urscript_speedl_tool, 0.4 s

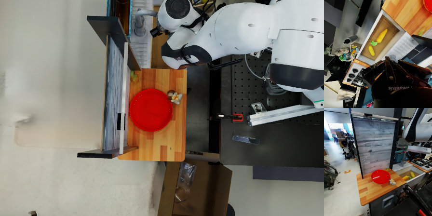R 6 1137 412, -11 98 17, -83 0 -56, 1. Camera 1275, 0 100 9, 100 0 0

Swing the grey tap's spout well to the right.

speedl(in_tool([0.000, 0.000, 0.000, 0.00, 0.00, 0.00]), a=5)
rq_move(255)
